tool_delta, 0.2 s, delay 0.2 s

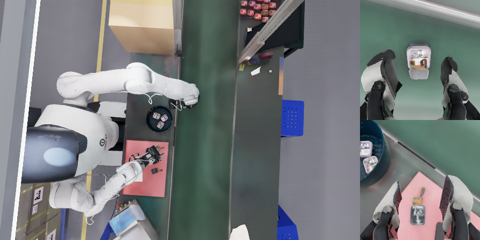R -123 1150 -127, 67 58 46, 57 0 -82, 55. L 39 1242 189, -7 100 -1, -19 0 98, 57. Camera 1281, 0 100 5, 100 0 0

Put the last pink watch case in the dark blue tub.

R500500500500500500501 L499500519500500501501
